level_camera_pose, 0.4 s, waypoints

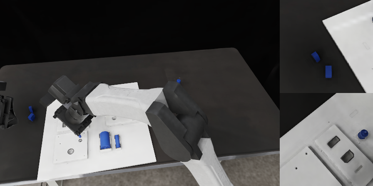R -210 641 419, -47 84 29, 53 0 85, 10. L -443 623 452, 21 71 68, 96 0 -30, 35. Camera 707, 0 73 68, 100 1 0
R448660355453584529553500585010 L389656363521571568596500470035

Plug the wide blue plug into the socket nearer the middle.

R447662354453584528552501586000 L389656363521571567596500471035
